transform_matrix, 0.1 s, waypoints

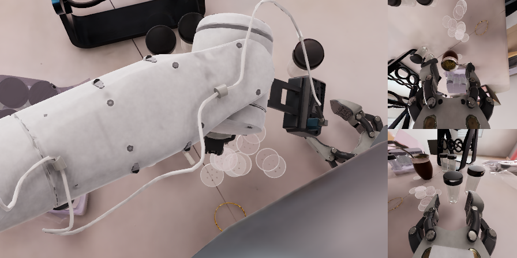R 235 -232 61, 91 40 -6, 41 -91 1, 64. L 300 -76 190, 0 0 -100, -80 60 0, 63. Camera 197 17 978, 13 -8 -99, -49 -87 0
right matrix: 0.052 0.405 0.913 0.235 0.030 -0.914 0.404 -0.232 0.998 0.006 -0.059 0.061; gripper: 0.064
left matrix: -0.599 -0.800 0.000 0.300 -0.800 0.599 0.002 -0.076 -0.002 0.001 -1.000 0.190; gripper: 0.063

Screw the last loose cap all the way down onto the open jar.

right matrix: 0.057 0.406 0.912 0.204 0.027 -0.914 0.405 -0.246 0.998 0.002 -0.063 0.077
left matrix: -0.590 -0.808 0.000 0.299 -0.808 0.590 0.002 -0.076 -0.002 0.001 -1.000 0.190; gripper: 0.064
